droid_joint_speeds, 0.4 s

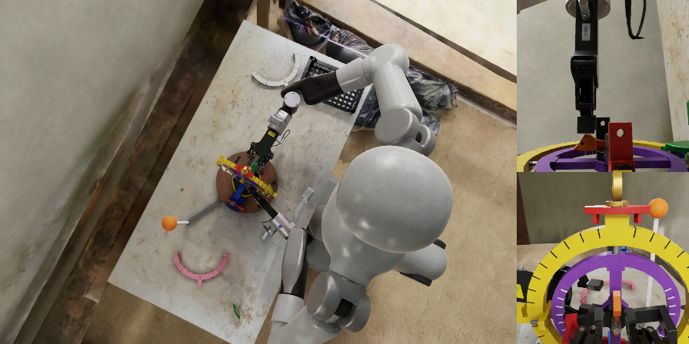R joints 36 53 -77 -85 59 -34 45, 351 -39 227, 12 99 3, 99 -12 -1, 23. L joints -11 42 83 -109 44 52 37, 332 42 205, 92 -38 1, 1 -1 -100, 33. Camera 256 127 1434, 6 -12 -99, -91 -42 0

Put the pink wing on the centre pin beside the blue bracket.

[-0.02, 0.06, 0.01, 0.01, 0.05, -0.04, 0.07, 0.67, 0.52, 0.31, -0.51, -0.39, -0.56, -0.21, 0.07, 0.50]
